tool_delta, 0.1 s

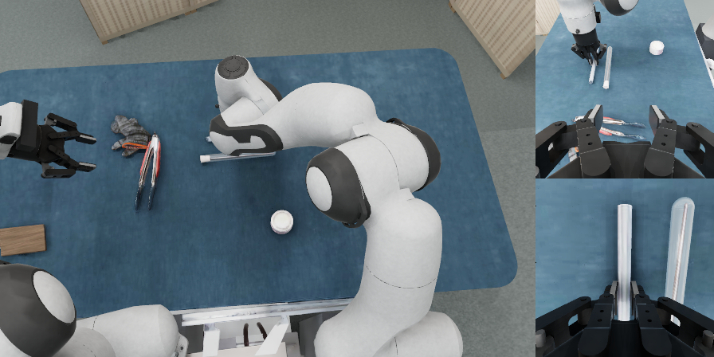R -66 1138 543, 0 100 -1, 10 -1 -100, 13. L -377 876 371, 70 71 9, 12 1 -99, 52. Camera 1162, 1 94 34, 100 -1 0

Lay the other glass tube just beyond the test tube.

R498493502501501499487 L500500500
